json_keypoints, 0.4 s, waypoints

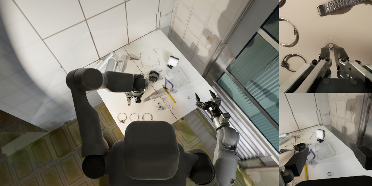R 425 -331 214, 93 26 -25, 27 -96 -2, 88. L 419 53 31, 0 0 -100, 100 -9 0, 11. Camera -39 25 1252, 39 2 -92, 3 -100 -1
{"right": {"points": [313.3, -362.9, 244.8, 410.7, -279.2, 215.6, 439.4, -383.5, 213.1]}, "left": {"points": [419.1, 53.5, 150.9, 434.2, 51.8, 30.8, 403.3, 54.5, 30.9]}}

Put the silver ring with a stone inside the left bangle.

{"left": {"points": [412.9, 59.1, 153.8, 423.0, 58.2, 33.7, 402.4, 60.0, 33.8]}}
